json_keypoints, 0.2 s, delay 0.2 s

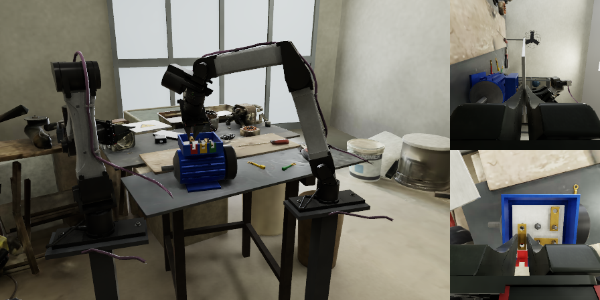R 272 34 174, 65 2 -76, 0 -100 -3, 15. L 352 221 188, 64 -77 -1, 2 1 100, 4. Camera -779 217 484, 91 -26 -32, -27 -96 0
{"right": {"points": [193.5, 31.0, 264.7, 271.7, 51.1, 174.2, 271.5, 16.2, 173.0]}, "left": {"points": [275.5, 313.5, 189.3, 352.1, 221.0, 200.2, 351.6, 220.8, 176.2]}}

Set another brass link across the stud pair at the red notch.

{"right": {"points": [196.1, 36.2, 248.1, 272.2, 45.0, 155.2, 272.1, 25.0, 155.4]}, "left": {"points": [275.4, 313.4, 189.2, 351.8, 220.8, 198.0, 351.4, 220.7, 178.0]}}
